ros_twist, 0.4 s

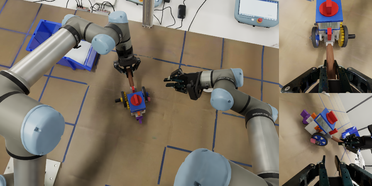R 600 -187 143, -2 82 -57, 45 52 73, 29. L 618 10 98, -38 -20 -90, -42 91 -3, 23. Camera 256 -122 972, 30 7 -95, 22 -98 0

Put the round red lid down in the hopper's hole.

right_twist: {linear: {x: 0.000, y: 0.000, z: 0.000}, angular: {x: 0.00, y: 0.00, z: 0.00}}
right_gripper: {position: 0.030}
left_twist: {linear: {x: 0.033, y: 0.015, z: 0.000}, angular: {x: 0.00, y: 0.00, z: 0.00}}
left_gripper: {position: 0.000}
